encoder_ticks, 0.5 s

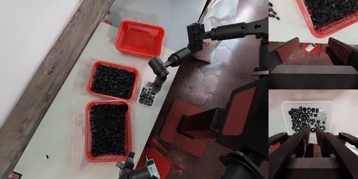R joints -30 89 61 -72 38 108 54, 423 -18 90, 4 0 -100, 12 -99 0, 17. L joints 49 71 -96 -112 -47 141 -50, 389 464 184, 4 -1 -100, 4 -100 2, 86. Camera 424 292 1245, 10 -22 -97, -91 -42 0
1704,3064,2747,1233,2479,3280,2657,17,2611,2856,955,769,1513,3654,1474,86

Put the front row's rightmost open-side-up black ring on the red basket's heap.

1766,3054,2755,1260,2453,3268,2635,12,2616,2856,953,765,1513,3654,1475,86
